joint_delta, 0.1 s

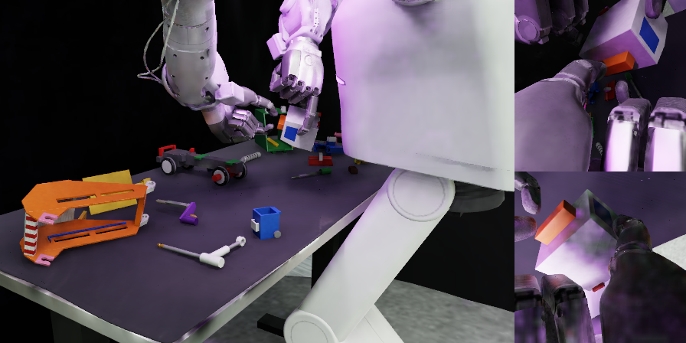R joints 135 -7 -44 115 -124 -8 22, 278 19 178, 35 -17 -92, 39 -87 30, 74, tips -49 -53 203, -48 -140 201, -18 -75 99, 1 -78 91, 19 -87 80. L joints 107 -45 -42 96 -3 32 -17, 323 47 175, -68 -71 -16, 34 -12 -93, 20, tips -42 81 195, -40 108 195, -17 75 101, 3 76 93, 21 82 84. Camera -227 922 338, 54 -80 -26, -83 -56 0

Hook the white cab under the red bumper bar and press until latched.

R500500500500500500500458 L501499500494499506499502t500500500i500500500
